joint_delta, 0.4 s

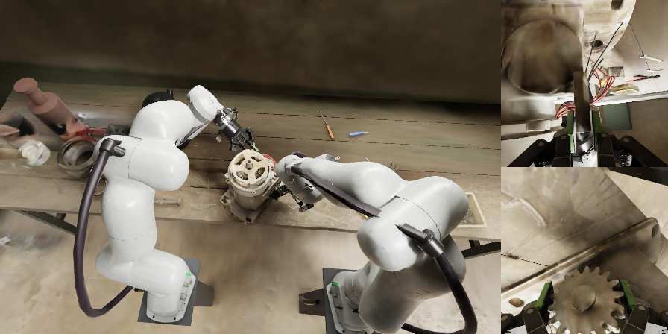R joints 63 7 -25 -149 75 156 111, 359 -56 78, 1 45 -89, -61 71 35, 77. L joints -11 25 1 -108 -53 102 -40, 499 58 184, -40 -71 -58, 85 -52 5, 22. Camera -85 32 1154, 47 3 -88, 6 -100 0

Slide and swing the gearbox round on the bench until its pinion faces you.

R519480515496528512530457 L486538486569509491496499
